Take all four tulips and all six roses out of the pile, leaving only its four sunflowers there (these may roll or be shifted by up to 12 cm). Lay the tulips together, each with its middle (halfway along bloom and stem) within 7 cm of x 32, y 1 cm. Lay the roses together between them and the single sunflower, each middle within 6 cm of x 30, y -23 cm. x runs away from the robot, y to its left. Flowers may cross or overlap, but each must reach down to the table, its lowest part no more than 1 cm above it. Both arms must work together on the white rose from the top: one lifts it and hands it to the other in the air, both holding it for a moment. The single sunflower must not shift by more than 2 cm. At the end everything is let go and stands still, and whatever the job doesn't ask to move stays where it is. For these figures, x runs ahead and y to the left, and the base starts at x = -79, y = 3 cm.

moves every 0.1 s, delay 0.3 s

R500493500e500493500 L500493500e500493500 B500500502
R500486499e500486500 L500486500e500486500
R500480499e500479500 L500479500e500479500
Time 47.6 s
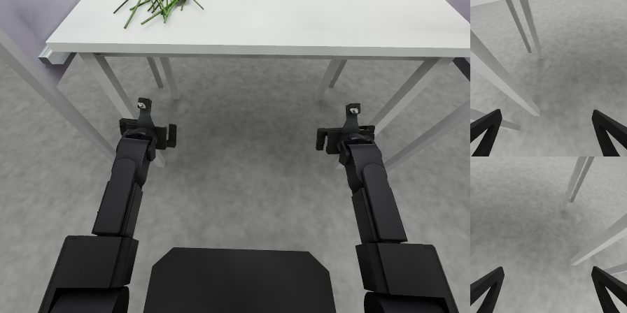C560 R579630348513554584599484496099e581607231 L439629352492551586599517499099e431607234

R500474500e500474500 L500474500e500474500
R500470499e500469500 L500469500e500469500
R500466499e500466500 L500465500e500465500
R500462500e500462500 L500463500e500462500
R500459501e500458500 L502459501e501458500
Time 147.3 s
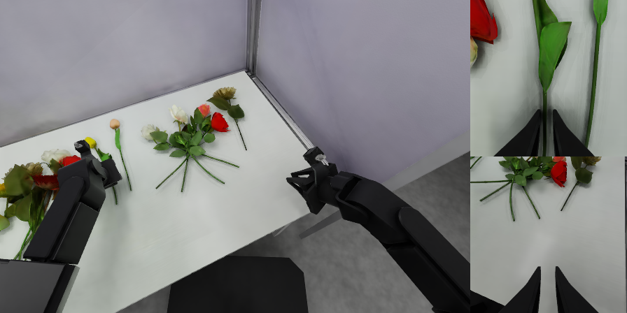C560 R537622301446564555572500570016e613592214 L408651313482593533587499550013e410599222

L499497499
L499495499
L499488499
L498484499
L497478494
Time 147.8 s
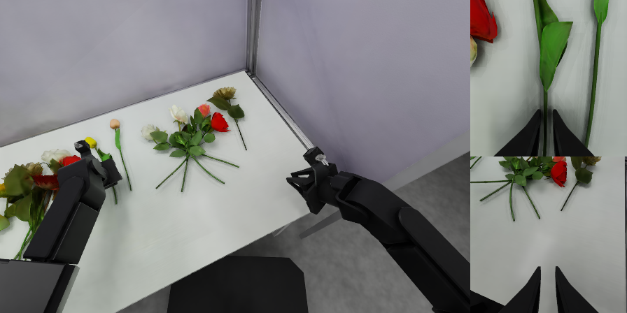C560 R537622301446564555572500570016e613592214 L408651312482593532587499550013e410598221

L492475487502499503500
L483476472502497504506
L481481459501496504506
L478485444500494503500
L477486438501494503500
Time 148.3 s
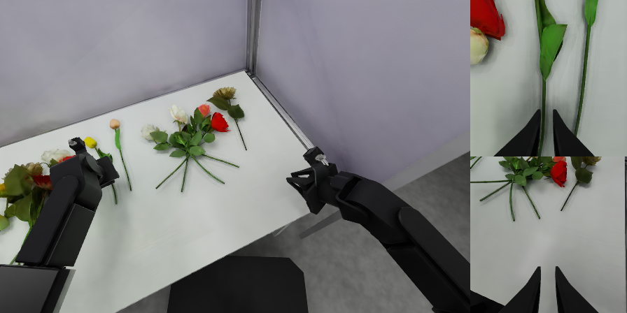C560 R537622301446564555572500570016e613592214 L408644308483593532585498552015e409597215

L475488432501493503500
L475489430501492503500
L477489431502492503500
L480490430501492502500
L483493429500492501500
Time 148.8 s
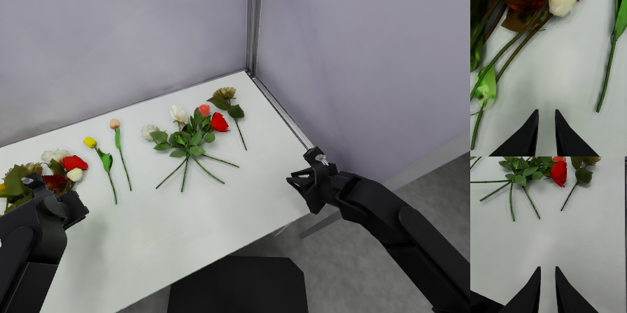C560 R537622301446564555572500570016e613592214 L396640278475592530578500563018e408589189

L480492431501492502500
L482496441500492502500
L484500447499493502500
L490506465500496501500
L490510469498496501500e516493486
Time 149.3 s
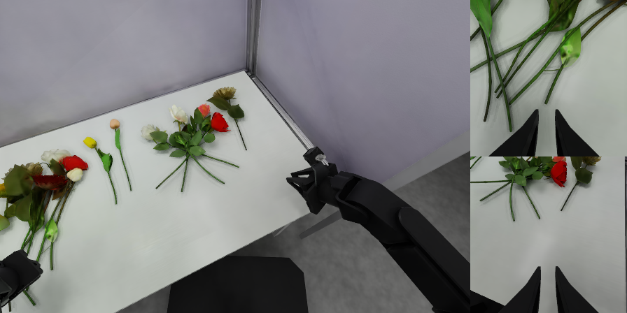C560 R537622301446564555572500570016e613592214 L385638246469590529568500573018e415576163

L495515481498497500500e511500495
L497514488499497500500
L499510495
L501507497
L503505499
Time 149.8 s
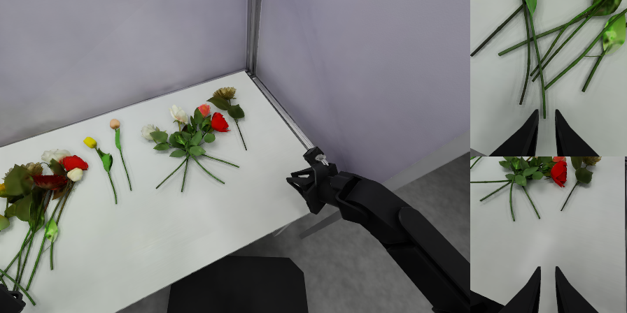C560 R537622301446564555572500570016e613592214 L381641237466590529565500576018e421572156

L503502501
L502501501
L502501501
L502501501
L502500501
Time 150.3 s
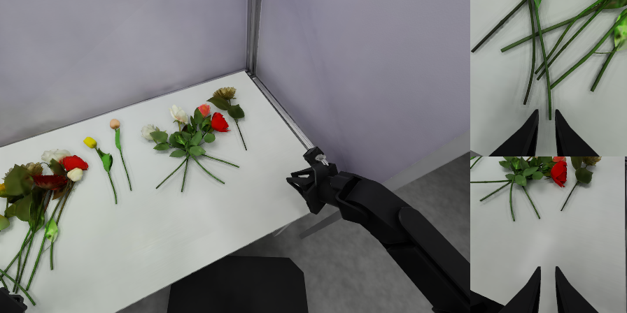C560 R537622301446564555572500570016e613592214 L381643236466590528565500576018e422572156

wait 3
L500500501
L500501501
L501502501
L501503501500498500500
L501505501
L500506501
L499508499499499501500
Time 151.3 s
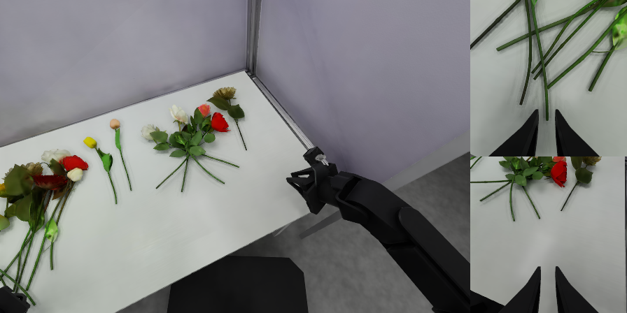C560 R537622301446564555572500570016e613592214 L382644237467590528564499577018e422573156

L499509499499498501500
L500510500
L499509499
L498508497
L498508497
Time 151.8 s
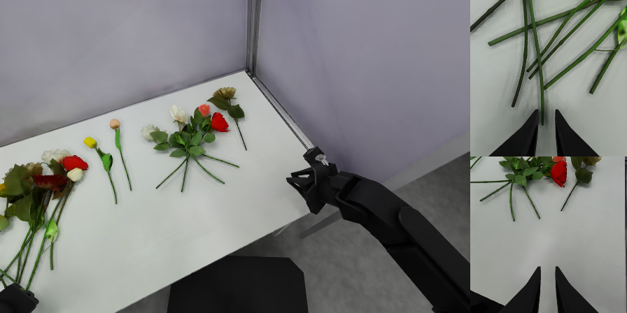C560 R537622301446564555572500570016e613592214 L383648238467590528562499578018e423576158

L498506498
L498504497
L498502498
L499501498
hold
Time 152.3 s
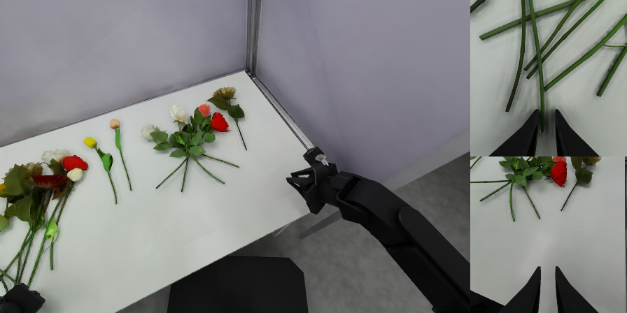C560 R537622301446564555572500570016e613592214 L382652237466590528562499578018e424577159

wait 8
L499499499
L499500499499499501482
L499500499499500501482
L500499500500500500494
hold
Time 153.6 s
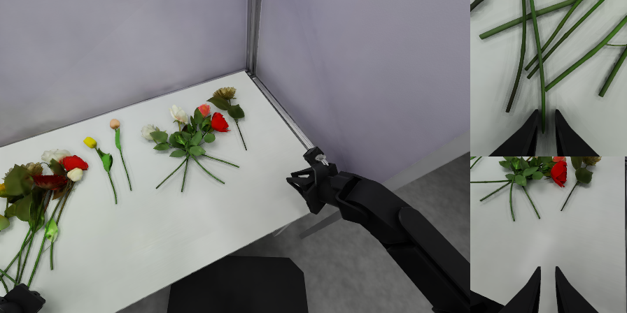C560 R537622301446564555572500570016e613592214 L382652237466590527561500579006e424578159

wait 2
L500499501500501501496
L500498501500502501496
L502495502500504501496
L502492503501505502496
L503483504501505504496
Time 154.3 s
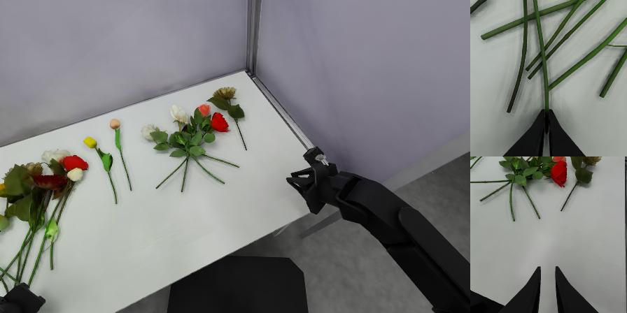C560 R537622301446564555572500570016e613592214 L382652237466590528562500578005e424578159

L503474503502504505496
L505466505503503504496
L505464503502501504496
L503469504502501504496
L501476502502501504496
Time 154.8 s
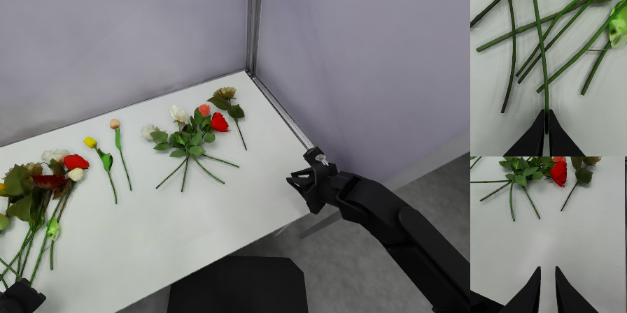C560 R537622301446564555572500570016e613592214 L385646241464587533567499575005e424576158

L498487497
L498493494
L497494493
L497494493
L497495493
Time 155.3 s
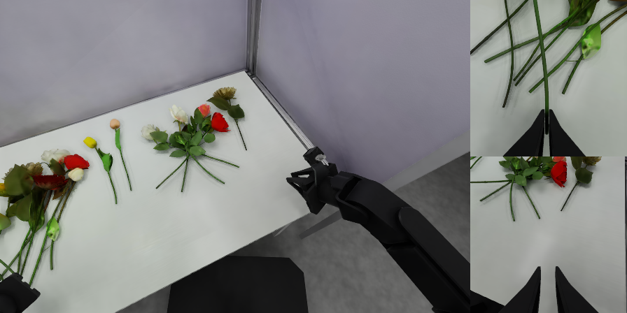C560 R537622301446564555572500570016e613592214 L387638244462585536567499574005e425575156

L497495494
L498496496
L499497499
L499498499
L499499499
hold
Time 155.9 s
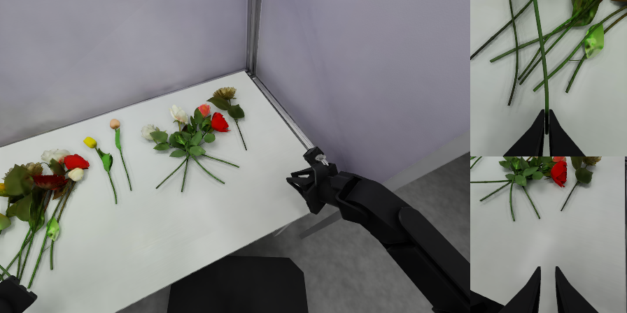C560 R537622301446564555572500570016e613592214 L386637242461585535567500574005e425574155

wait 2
L503499504
L507499509500502500496
L518498523501506499496
L527499533501508498496
L536497551502511498496
L541495561502513498496
L545494569503515498496
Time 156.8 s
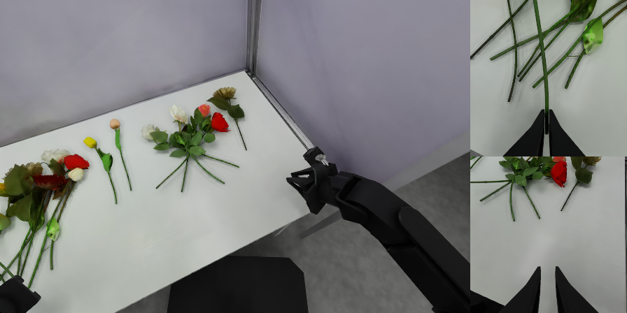C560 R537622301446564555572500570016e613592214 L391638244462586533570503571005e424577159

L545493569503515499496
L547494568502515498496
L546494566502515498496
L541497561501513499496
L537501555500512499496e503524553
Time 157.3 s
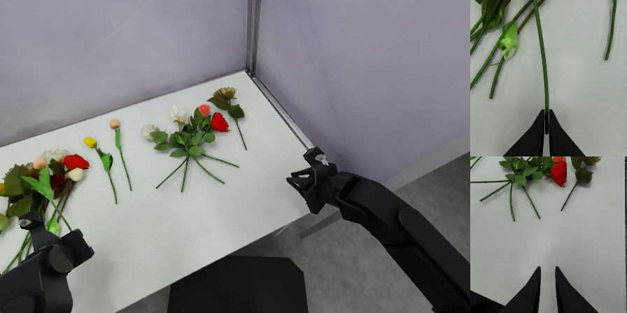C560 R537622301446564555572500570016e613592214 L414638270472588539584502555005e422590176

L531510544498510498496
L526515536497507498496
L520522524496504498496
L514524517496502498496
L508524510496501498496
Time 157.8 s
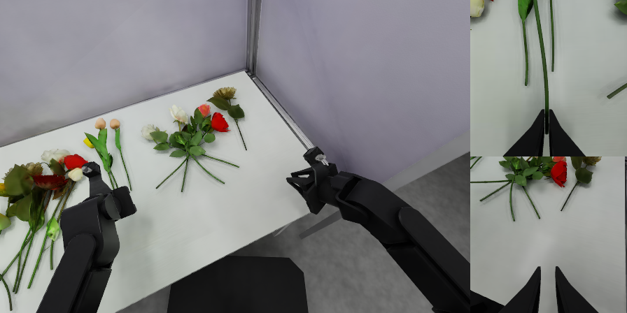C560 R537622301446564555572500570016e613592214 L431638293482589543592500538005e423601197

L507523509497501498496
L506517508498501497496
L506513507
L505507507
L505505506
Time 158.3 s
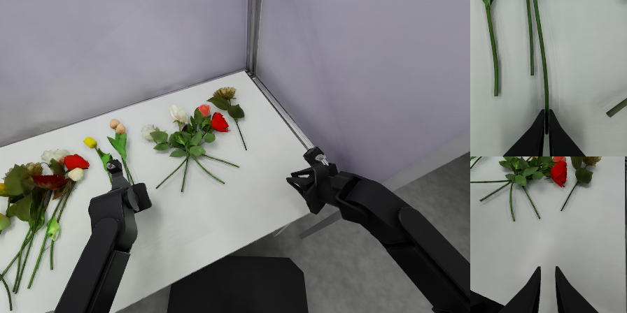C560 R537622301446564555572500570016e613592214 L434649296484592537593501537005e425604203

L506503506
L505502505
L505501506
L505501506
L505501506
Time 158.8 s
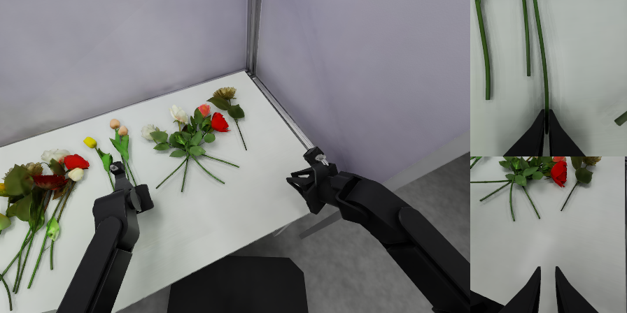C560 R537622301446564555572500570016e613592214 L434651296484591538593501537005e426604204

L504500504
L504500502
L502499501
L501499501
hold
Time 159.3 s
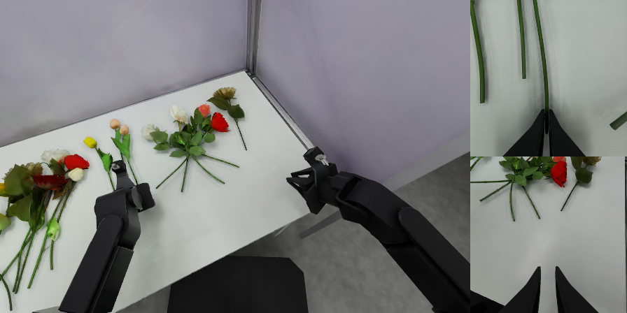C560 R537622301446564555572500570016e613592214 L435651297485591538593500537005e426604204

hold
L500499500500500500514
L500499500500500500509
L500499500500500500506
hold
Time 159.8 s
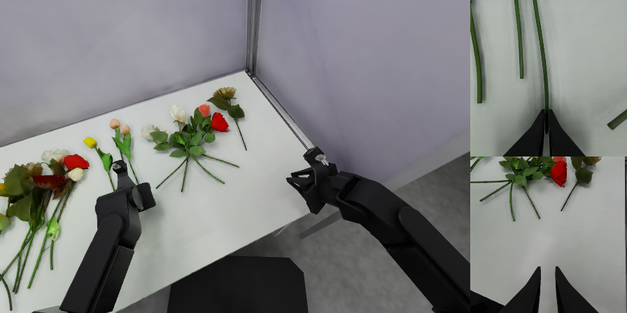C560 R537622301446564555572500570016e613592214 L435651297486591538593500536006e426604205

hold
hold
L500497500
L500495500
L500488501
L499483501
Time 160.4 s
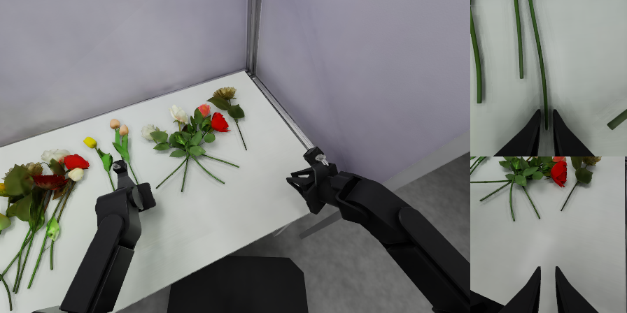C560 R537622301446564555572500570016e613592214 L435651297486592537593500536013e426604205

L494477498
L488473494502500502500
L474475483502500503506
L460479473501499504506
L449486458499499504500
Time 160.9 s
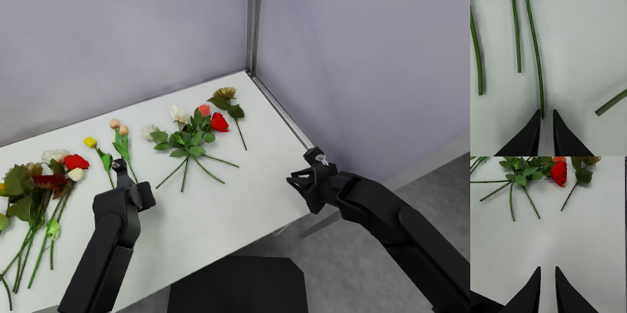C560 R537622301446564555572500570016e613592214 L437646297489593536593497536013e424603202

L446487455500499503500
L438488450500498504500
L437488450500499504500
L437489450499499505500
L438489452498499505500
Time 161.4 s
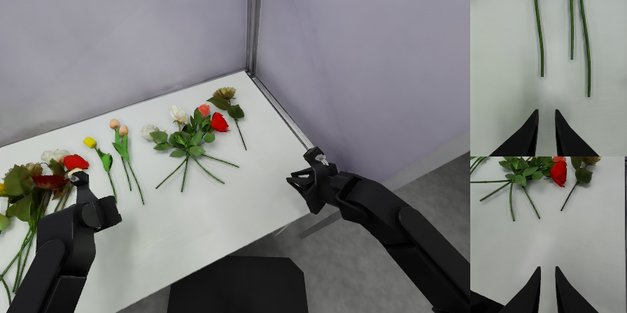C560 R537622301446564555572500570016e613592214 L417640281489592538593495538018e413592187

L447495459498499504500
L451500463498498505500
L465507471497498503500
L473510477497499503500
L484511489
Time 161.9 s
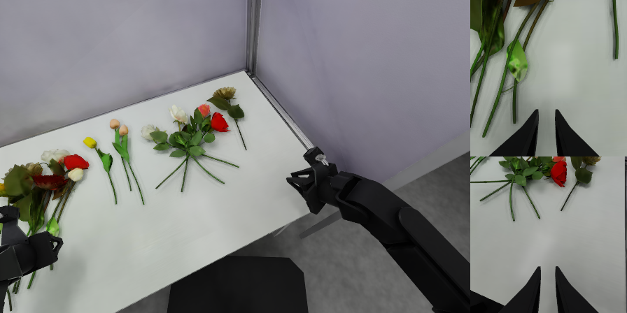C560 R537622301446564555572500570016e613592214 L393638263487591540592496539018e405575170

L488510492497500502500
L493507495
L495504498
L495500500
L495498501
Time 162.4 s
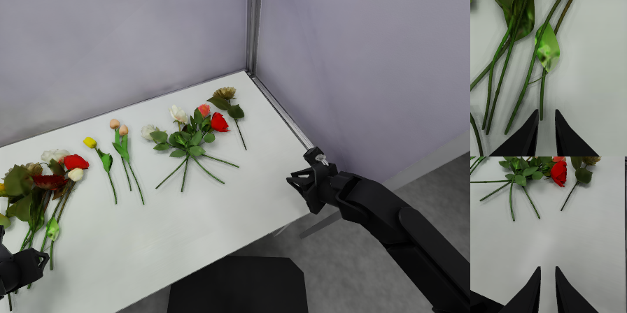C560 R537622301446564555572500570016e613592214 L387644257485592537591498541018e405572167

L495496502
L495496502
L495496502
L497497501
L498499500
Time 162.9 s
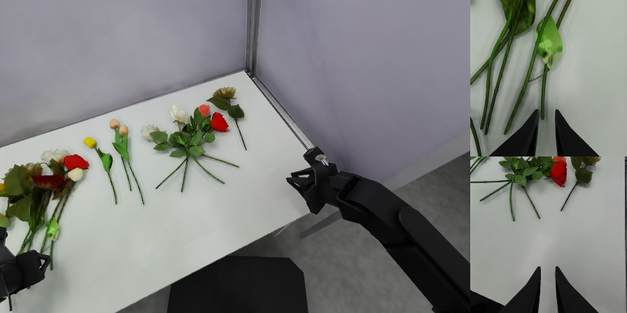C560 R537622301446564555572500570016e613592214 L386644257485592537592499540018e404572168

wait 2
L500501500
L500502500
L501506500
L501509501
L502512501
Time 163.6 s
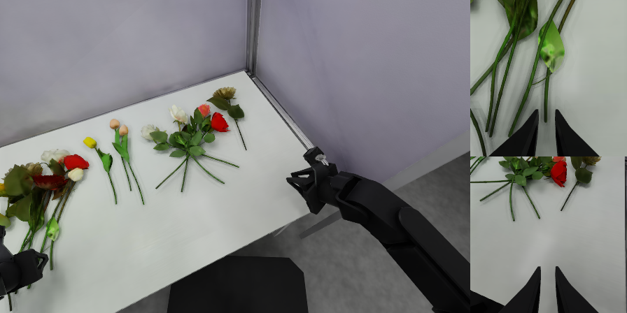C560 R537622301446564555572500570016e613592214 L386644257484592537592500539018e404571168

L502513500501500499500
L502514499
L502514498
L502511499
L502507499
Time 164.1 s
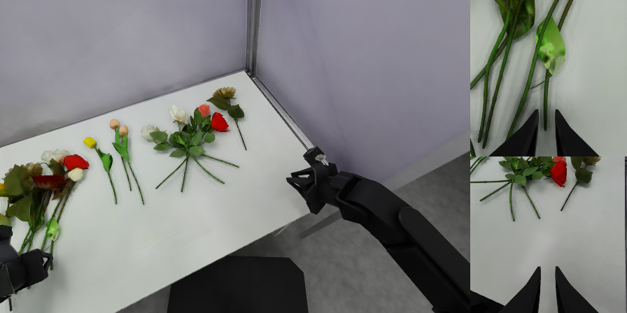C560 R537622301446564555572500570016e613592214 L385649258484591538592500538018e404573170

L502505498
L503504499
L504503500
L504502501
L504501500
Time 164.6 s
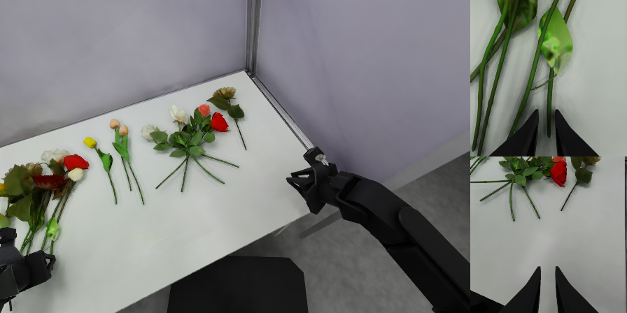C560 R537622301446564555572500570016e613592214 L384652257484591537592500538018e404574170

L504501500
L504501500
L503501499
L502501499
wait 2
L501500499499500500482
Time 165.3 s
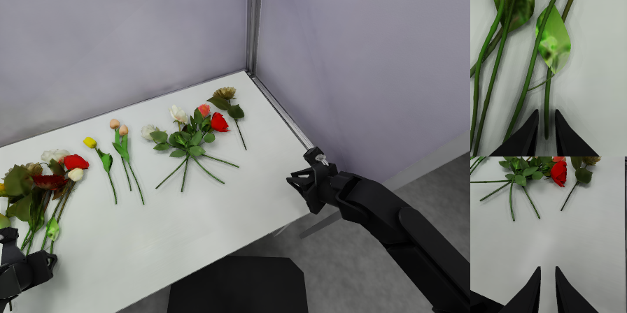C560 R537622301446564555572500570016e613592214 L385652258484591538592500539018e404574171

L501500499499500500482
L499500499500500500494
hold
hold
hold
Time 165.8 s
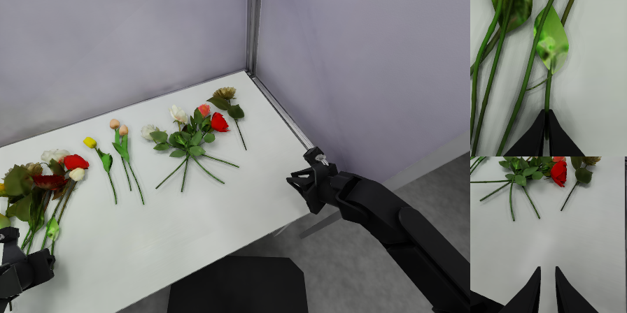C560 R537622301446564555572500570016e613592214 L385652258484591538592500538004e404574171

L503499499500499500496
L506498500500498501496
L516496502501496501496
L526493505502495500496
L530485507504497499496
L529477509506499500496
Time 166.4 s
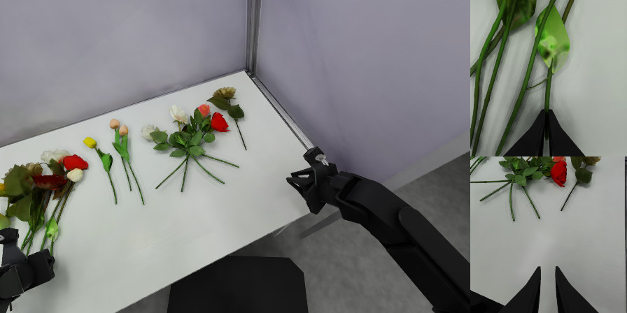C560 R537622301446564555572500570016e613592214 L386652257480591537590502543004e407576170

L521465508507500502496
L517460506506501502496
L510467501504502503496
L506474501504502502496
L502484500
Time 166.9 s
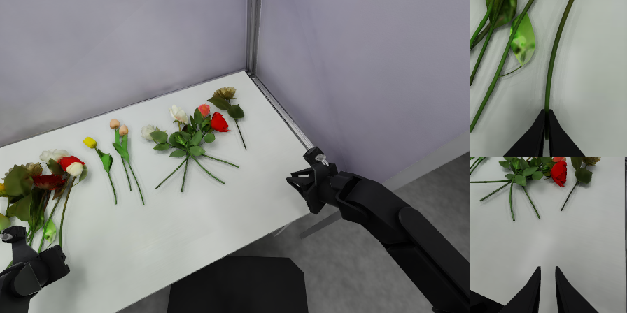C560 R537622301446564555572500570016e613592214 L397643259478589541588500547004e414578166

L500491498
L499494498
L499494498
L499494498
L499494498
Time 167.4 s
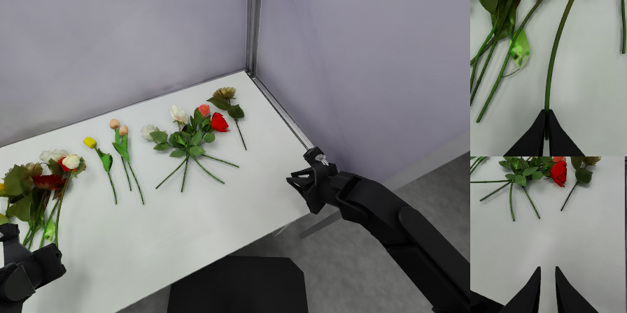C560 R537622301446564555572500570016e613592214 L398638260478587544589499546004e414577164

L500496498
L500497499
L500498499
hold
hold
hold
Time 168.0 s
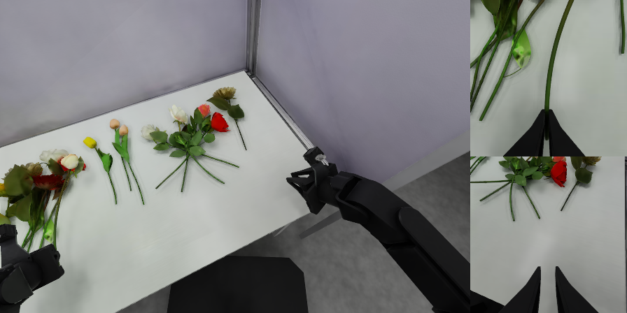C560 R537622301446564555572500570016e613592214 L398637259478587544589500546004e415577164

hold
L503499505500498501496
L505499511500497500496
L517499527502495498496
L522496543503493499496
L533495560505490498496
L536495566504488499496
L541499571505488496496
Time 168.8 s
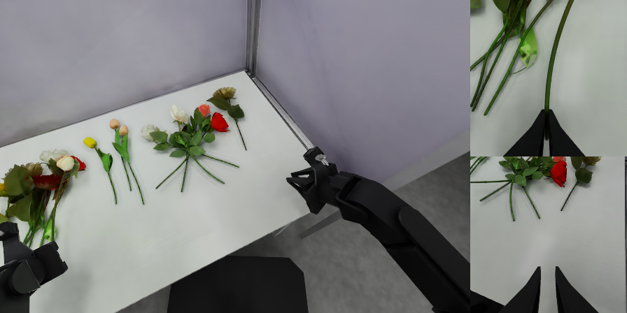C560 R537622301446564555572500570016e613592214 L400638263471588538584504555004e419584171

L539503568503488497496
L532512554500489496496
L529517548499493495496
L517521531497495497496
L514525524497498495496
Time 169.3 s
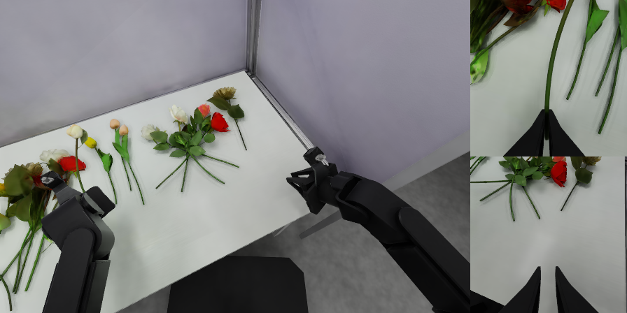C560 R537622301446564555572500570016e613592214 L417636292463586535568500573004e432605199

L509525514496499495496
L506523510497500496496
L504517508e507501508
L503513506
L503507506
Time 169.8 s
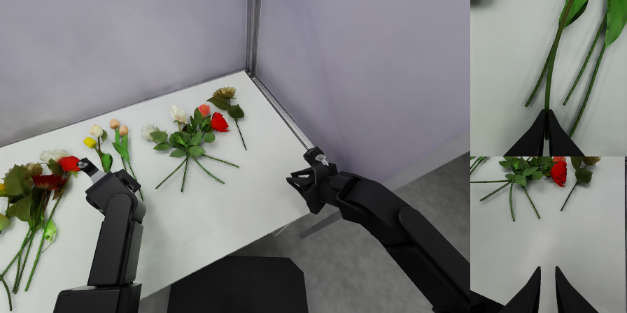C560 R537622301446564555572500570016e613592214 L422647299465589528564501577004e440609212

L502504507
L502502507
L502502507
L502501507
L503501507
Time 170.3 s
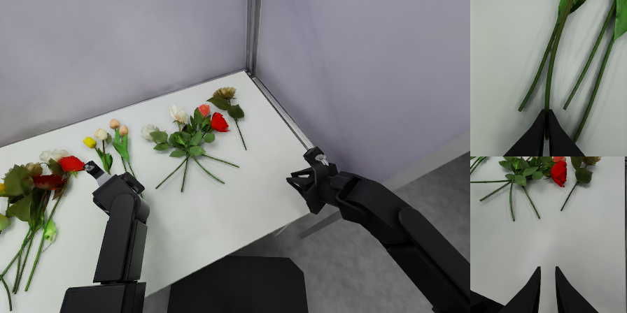C560 R537622301446564555572500570016e613592214 L422650300465589528564501577004e441610212

L503501506
L503501506
L502500505
L502500502
hold
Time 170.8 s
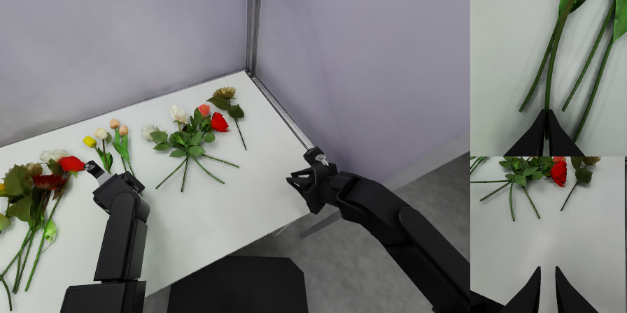C560 R537622301446564555572500570016e613592214 L422650301466590528564500577004e441610213

hold
hold
hold
hold
L500499501500500500514
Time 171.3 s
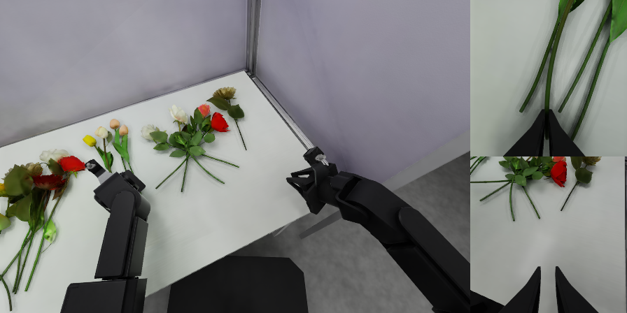C560 R537622301446564555572500570016e613592214 L423650301466590528564500577004e441610214

L500499501500500500509
L500499501500500500507
L500498501
L500498501
hold
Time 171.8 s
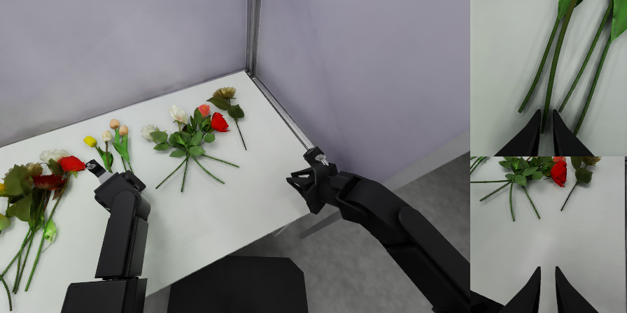C560 R537622301446564555572500570016e613592214 L423651301466590528564500577013e441610214

L500496500
L500494500
L499488500
L498483500
L492476500501504502500
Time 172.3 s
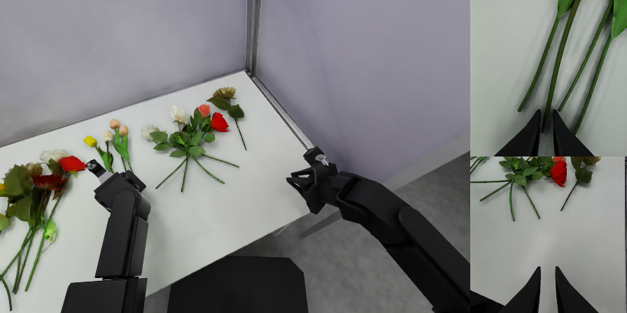C560 R537622301446564555572500570016e613592214 L423651301467591527564500577013e441610214

L486474499501507502500
L469475495501512504507
L460479490500517503507
L446486480498521505505
L439489480498525504500
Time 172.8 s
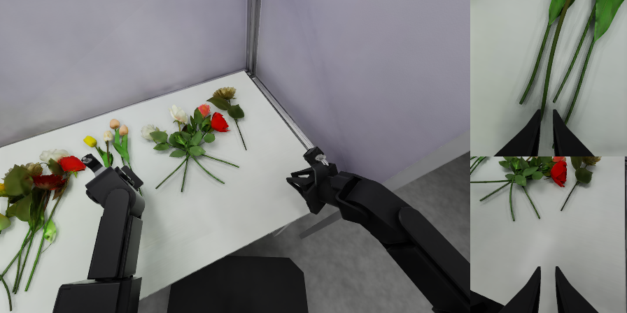C560 R537622301446564555572500570016e613592214 L423643303474592531572497570015e433607212

L433489479498526505500
L431490479497527506500
L432495478496526506500
L432500476495525505500
L439503478494521504500
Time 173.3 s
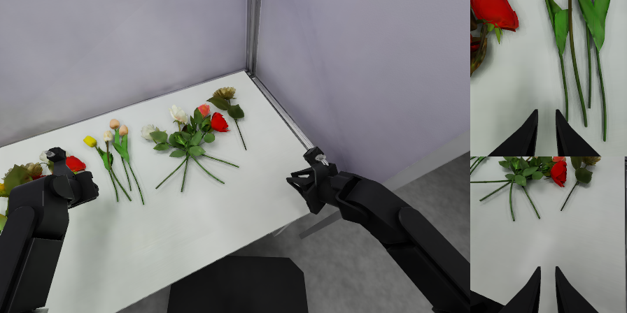C560 R537622301446564555572500570016e613592214 L401637299494591541596495526019e405591202

L444507480494517504500
L460511485496512503500
L468516485495508503500
L484519487495505502500
L487517491496501503500
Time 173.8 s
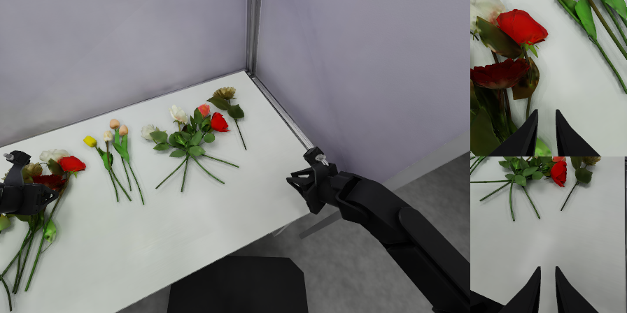C560 R537622301446564555572500570016e613592214 L378637295507591541599498488019e384571201

L493507499
L495503501
L496501499
L496500499
L496499499
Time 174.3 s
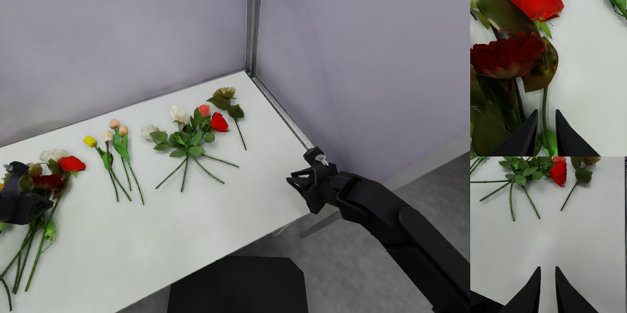C560 R537622301446564555572500570016e613592214 L375644292508592537599498484019e382569203

L496499499
L496499499
L496499499
L498499499
L498499500
L498499500
L498498500
